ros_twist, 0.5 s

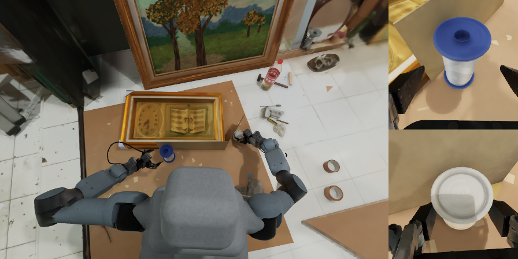R 538 -299 50, 49 49 -72, 72 -70 0, 62. L 333 254 168, 51 -61 -61, -76 -65 0, 96. Camera 16 10 1446, 37 1 -93, 3 -100 0

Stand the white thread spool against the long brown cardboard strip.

right_twist: {linear: {x: 0.083, y: 0.078, z: -0.009}, angular: {x: 0.00, y: 0.00, z: 0.03}}
right_gripper: {position: 0.021}
left_twist: {linear: {x: 0.000, y: -0.001, z: 0.000}, angular: {x: 0.00, y: 0.00, z: 0.00}}
left_gripper: {position: 0.096}
